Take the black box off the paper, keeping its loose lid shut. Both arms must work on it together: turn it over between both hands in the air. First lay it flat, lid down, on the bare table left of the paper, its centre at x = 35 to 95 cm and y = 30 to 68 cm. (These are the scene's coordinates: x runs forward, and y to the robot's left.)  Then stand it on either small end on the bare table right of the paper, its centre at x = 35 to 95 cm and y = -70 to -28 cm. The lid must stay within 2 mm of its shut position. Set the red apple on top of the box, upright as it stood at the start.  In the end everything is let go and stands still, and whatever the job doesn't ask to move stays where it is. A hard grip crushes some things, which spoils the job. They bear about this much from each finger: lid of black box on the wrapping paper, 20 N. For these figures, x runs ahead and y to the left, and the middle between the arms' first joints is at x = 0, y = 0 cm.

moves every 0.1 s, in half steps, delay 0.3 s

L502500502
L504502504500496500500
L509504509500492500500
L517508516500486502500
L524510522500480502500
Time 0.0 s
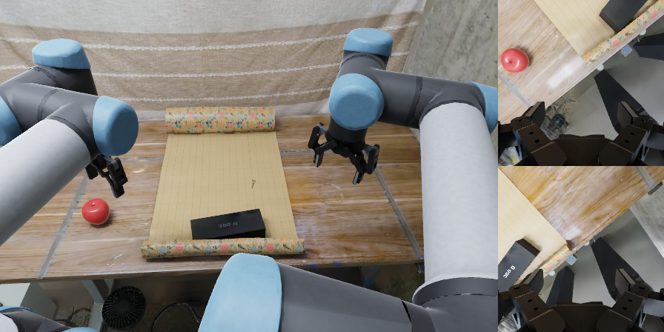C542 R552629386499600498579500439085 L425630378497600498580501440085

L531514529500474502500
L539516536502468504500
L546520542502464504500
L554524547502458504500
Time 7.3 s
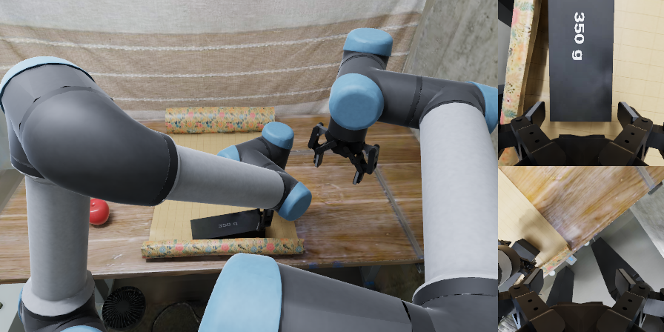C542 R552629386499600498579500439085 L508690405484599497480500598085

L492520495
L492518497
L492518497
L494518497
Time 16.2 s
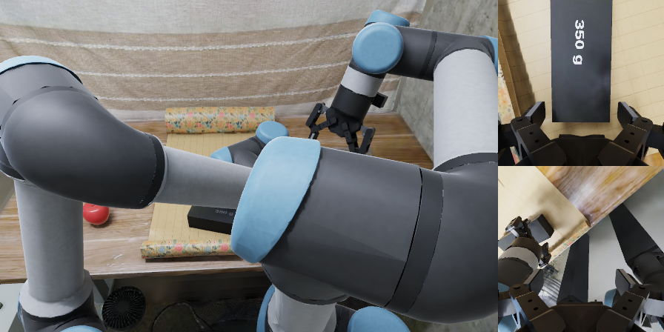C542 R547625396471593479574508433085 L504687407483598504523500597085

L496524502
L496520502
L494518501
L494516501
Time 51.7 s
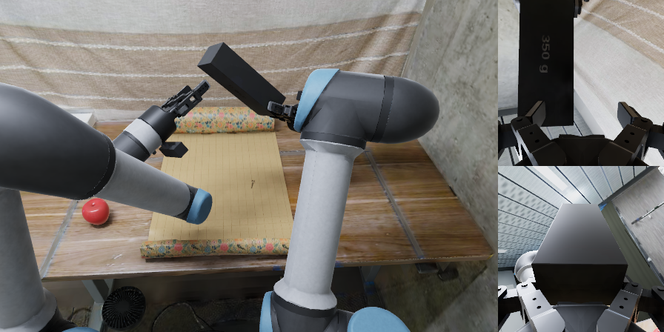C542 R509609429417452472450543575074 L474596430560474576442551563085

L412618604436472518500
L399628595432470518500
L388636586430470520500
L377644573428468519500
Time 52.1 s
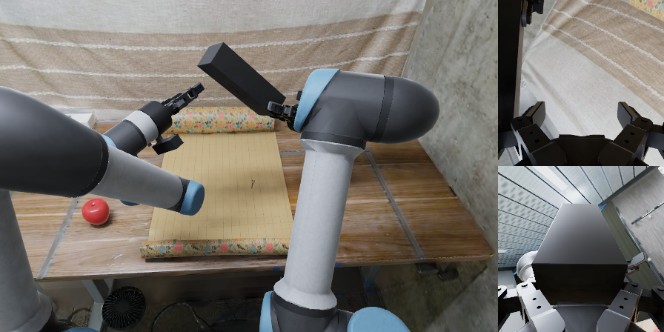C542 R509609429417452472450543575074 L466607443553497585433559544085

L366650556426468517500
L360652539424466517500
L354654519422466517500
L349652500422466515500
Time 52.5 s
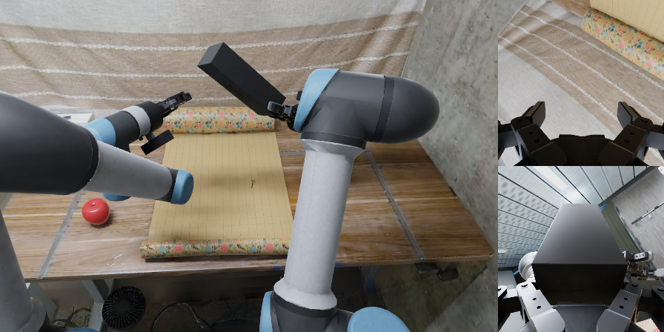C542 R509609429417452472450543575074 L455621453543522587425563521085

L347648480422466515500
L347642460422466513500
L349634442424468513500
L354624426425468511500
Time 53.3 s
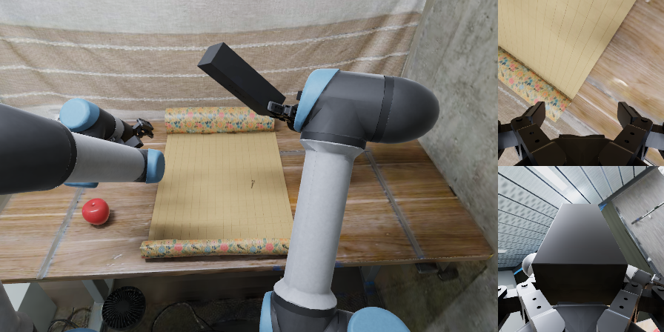C542 R509609429417452472450543575074 L418660451513580559420544459085

L398564386441476507500
L408552389445478505500
L420542392449480503500
L431532401453484504500
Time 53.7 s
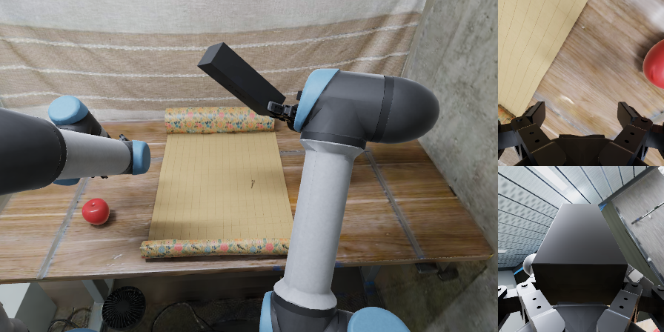C542 R509609429417452472450543575074 L403672439505594535425526439085

L442524412460486502500
L453516425468488501500
L463510440474490502500
L476506458482494500500
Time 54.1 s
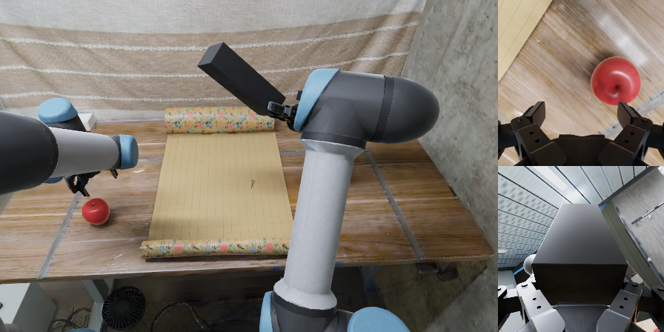C542 R509609429417452472450543575074 L392678425501599514431511429085

L484502474488496501500
L491500487494498501500
L494498495
L498498500
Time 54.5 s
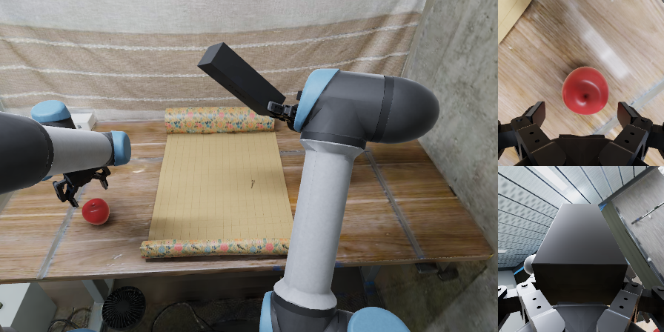C542 R509609429417452472450543575074 L388680417500600502434502425085

L498496502
L500496502
L500498502
hold
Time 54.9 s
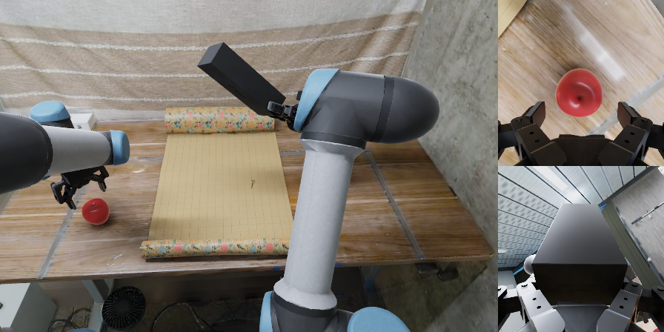C542 R509609429417452472450543575074 L387680416500600500434500425085

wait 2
R494504503
R474516516502504496490
R443536533505508490490
R405562553507514485490
R365590570512518477490
R327618584517522469490
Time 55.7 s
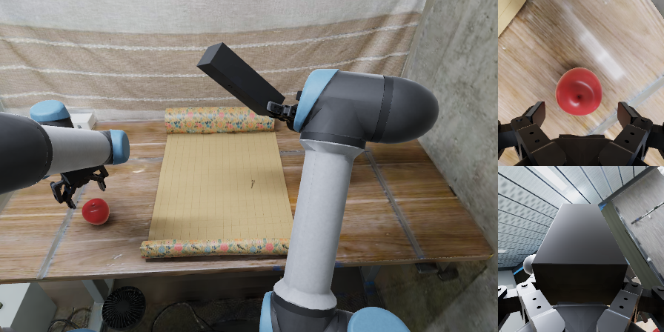C542 R508610430417452473451543576074 L387680416500600500434500425085

R297646592524526462490
R335620571519520470490
R317638569523520466490
R299658566528520460490
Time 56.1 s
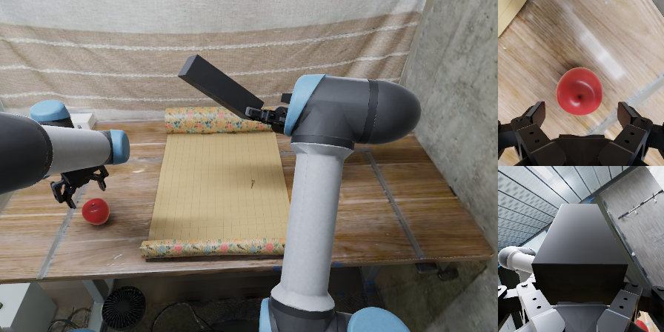C542 R493619438411461477460543581074 L387680416500600500434500425085

R337630551523516468490
R315654549530516463490
R299672542536516459490
R338640531529512467490
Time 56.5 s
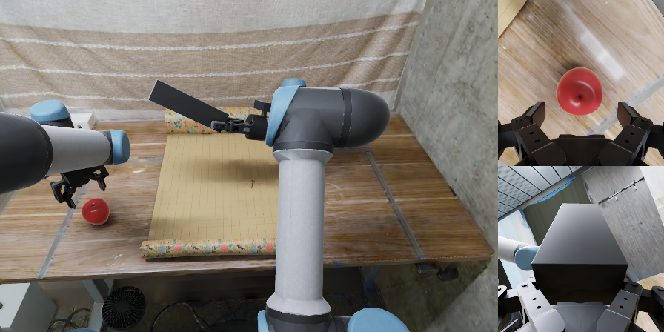C542 R471636447404476482474540588074 L387680416500600500434500425085

R323660526534512461490
R318672517538512457490
R306688510544510454490
R349652504536506463490
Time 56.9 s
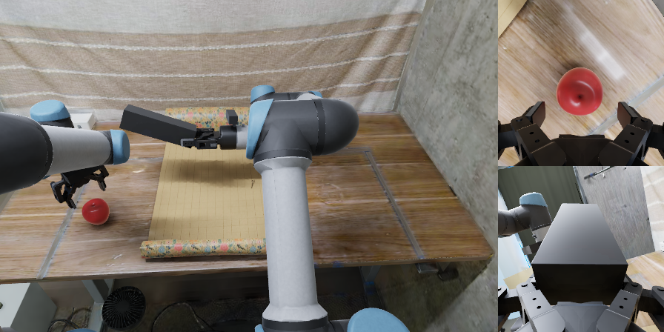C542 R449654452401494487485532594074 L387680416500600500434500425085

R354650496536504463490
R366642490535502465490
R375636486533502467490
R391622484531502471490
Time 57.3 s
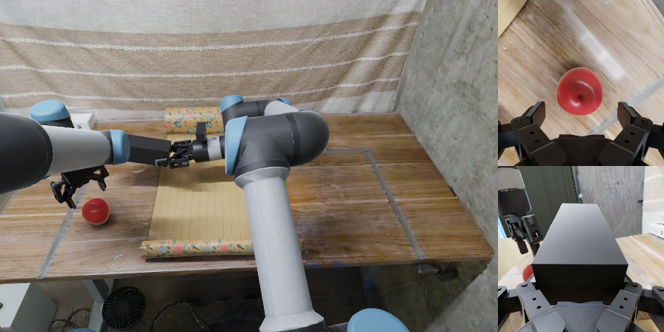C542 R428674454401513492494519598074 L387680416500600500434500425085

R417594486524500478490
R447562491517500486490
R468538495511500491490
R484520497505500494490
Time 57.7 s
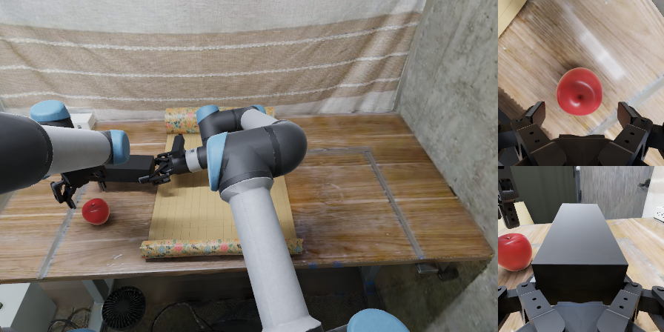C542 R413690452404527495497506600074 L387680416500600500434500425085

R492510499
R496506500
R496504500
R498504500
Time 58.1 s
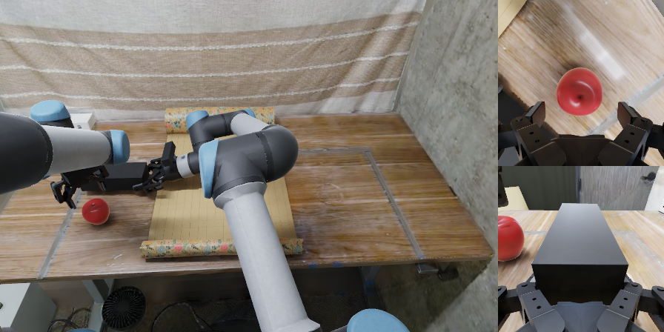C542 R408695452405532497497501600074 L387680416500600500434500425085

hold
hold
hold
R500502500
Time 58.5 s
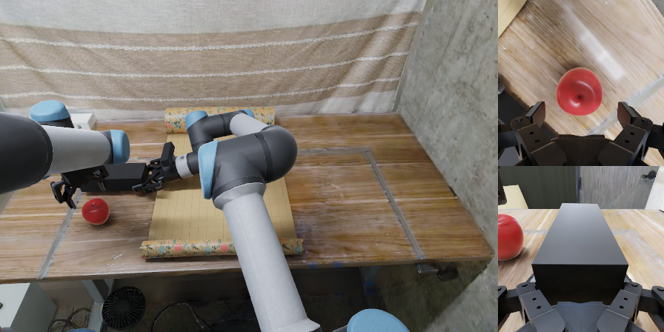C542 R408696451406533497497501600074 L387680416500600500434500425085

hold
R500504500
R500506500
R500506500
R500508500
R500508500
R500508500
R500508500
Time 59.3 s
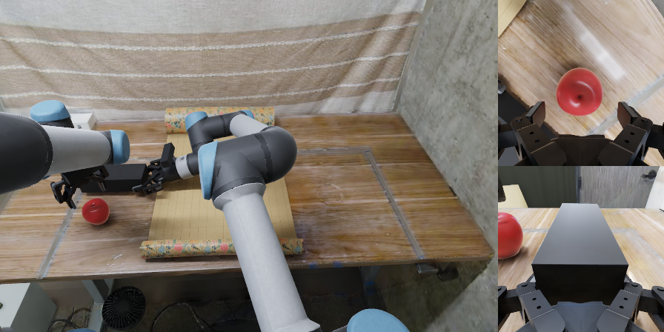C542 R408697451406533497497500600074 L387680416500600500434500425085

R500508500
R500508500
R500508500
R500508500
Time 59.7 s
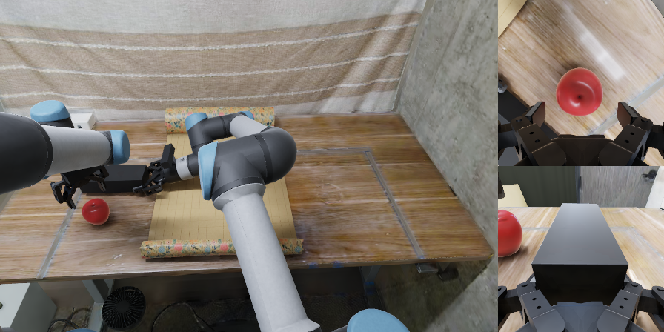C542 R408698451406533497497501600074 L387680416500600500434500425085

R500506500
R500506500
R500506500
R500504500
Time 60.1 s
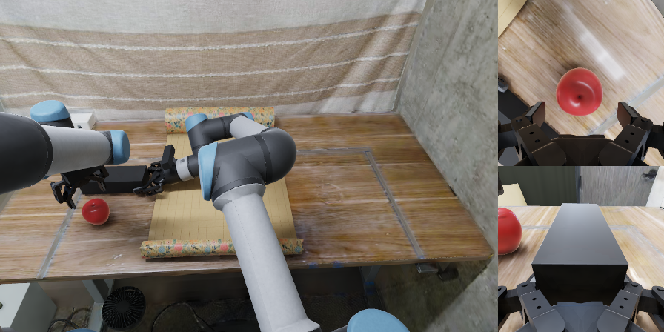C542 R408699451406533497497501600074 L387680416500600500434500425085

R500504500
R500504500
R500504500
R500504500
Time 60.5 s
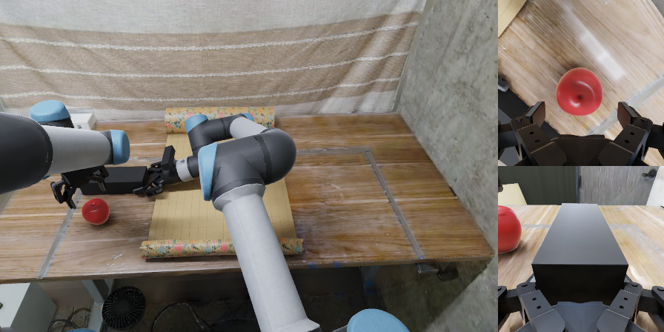C542 R408700451406533497497501600074 L387680416500600500434500425085

R500504500
R500504500
R500504500
hold
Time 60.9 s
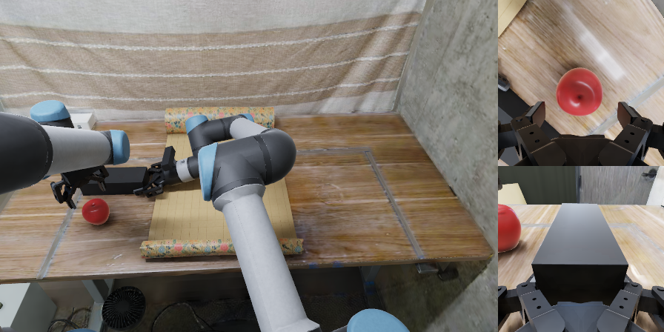C542 R408700451406533497497501600074 L387680416500600500434500425085

R500502500
R500502500
R500504500
R500500500
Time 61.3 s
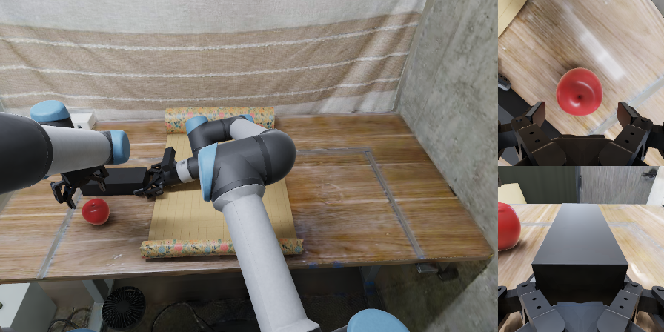C542 R408701451405532497497500600074 L387680416500600500434500425085

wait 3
R500500500500500500514 L500504502
R500500500500500500511 L500508502
R500500500500500500511 L502518502
R500500500500500500511 L502528502
R500500500500500500509 L502526502
L502532502
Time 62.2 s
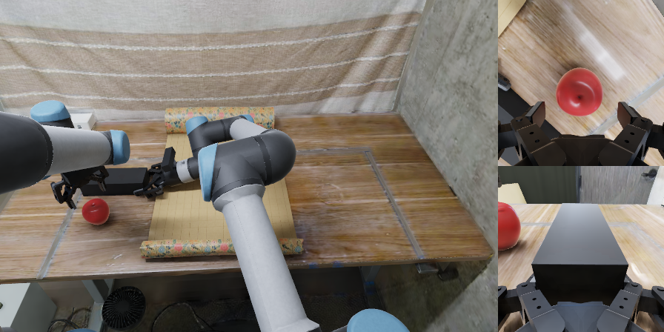C542 R408701451405532497497500600074 L387680416500600500434500425085

R500498500 L502532502
L504534500
L504534500
L504534500
